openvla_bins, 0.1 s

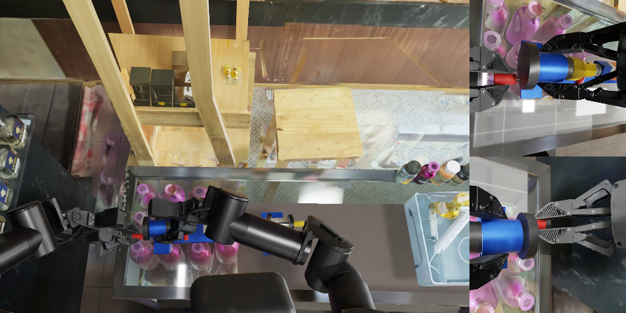R -224 218 1280, -60 33 73, -1 -91 41, 49. L -300 238 1271, 51 32 80, 3 92 -39, 17. Camera 1342, 2 -39 -92

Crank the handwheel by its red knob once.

128 128 128 128 128 128 10 128 128 128 128 127 128 0
